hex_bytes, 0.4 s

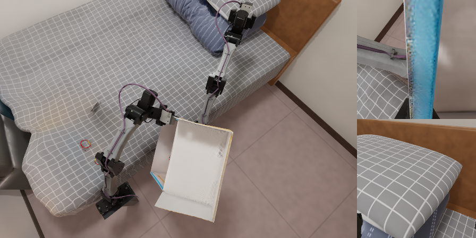R 373 812 993, 39 11 92, 92 0 -39, 90. L -14 925 392, 85 52 0, -25 41 -88, 5. Camera 1460, 0 92 39, 100 0 0

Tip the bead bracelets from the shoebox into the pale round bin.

800800800800800800000AF8970B54669B72BE5FFF
